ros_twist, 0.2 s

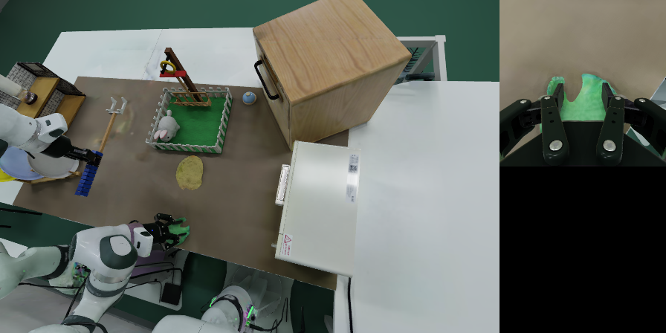R 244 -137 20, 26 -35 -90, -80 -60 0, 50. L 413 175 225, 0 0 -100, 6 -100 0, 21. Camera 295 -561 810, 29 24 -93, 21 -96 -18

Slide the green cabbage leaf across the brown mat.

right_twist: {linear: {x: -0.017, y: 0.023, z: 0.000}, angular: {x: -0.03, y: 0.00, z: 0.02}}
right_gripper: {position: 0.050}
left_twist: {linear: {x: 0.000, y: 0.000, z: 0.000}, angular: {x: 0.00, y: 0.00, z: 0.00}}
left_gripper: {position: 0.000}
